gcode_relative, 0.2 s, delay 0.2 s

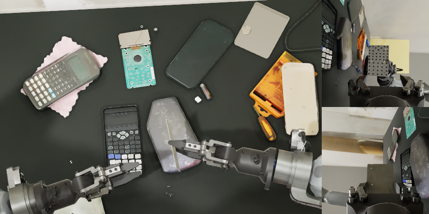R 330 -41 121, 29 95 -14, 3 -16 -99, 65. L 286 37 138, 27 -96 0, 4 1 100, 78. Camera 115 -1 1092, 29 -2 -96, -5 -100 0

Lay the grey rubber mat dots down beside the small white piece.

T1 G91 G1 X11.9 Y-16.4 Z-8.6 A-13.1 B-3.6 C2.9 S57.6
T2 G91 G1 X-1.2 Y4.6 Z-0.1 A0.0 B0.0 C0.0 S77.7
